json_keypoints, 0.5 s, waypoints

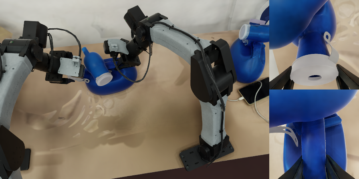R 414 -105 117, 6 65 -76, 99 -10 -1, 31. L 426 59 141, 9 -47 -88, -84 44 -32, 62. Camera 3 1 803, 38 -17 -91, -36 -93 3
{"right": {"points": [407.5, -182.8, 207.7, 388.8, -102.4, 116.9, 439.7, -107.7, 116.2]}, "left": {"points": [415.2, 115.0, 247.0, 391.4, 76.7, 128.5, 460.2, 40.8, 154.5]}}

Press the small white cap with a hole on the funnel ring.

{"right": {"points": [407.4, -182.9, 207.6, 404.3, -104.0, 116.7, 424.2, -106.1, 116.4]}, "left": {"points": [418.6, 113.7, 239.5, 409.0, 63.2, 129.1, 443.4, 45.3, 141.9]}}
